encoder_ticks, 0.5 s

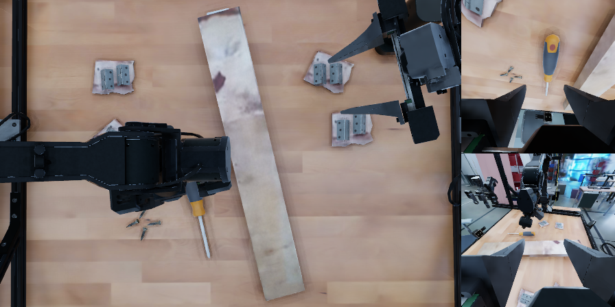R joints -36 66 54 -23 -46 -28, 100 -131 267, -21 88 -42, 97 24 0, 63. L joints 1 104 76 -56 20 -103, -59 104 94, -35 -9 -93, 22 -98 1, 63. Camera 2 14 750, 2 0 -100, -1 -100 0
1639,2803,2660,1783,1529,1732,63,2059,3236,2917,1411,2279,881,63

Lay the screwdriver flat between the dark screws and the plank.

1639,2803,2660,1783,1529,1732,64,2057,3212,2945,1360,2280,878,64
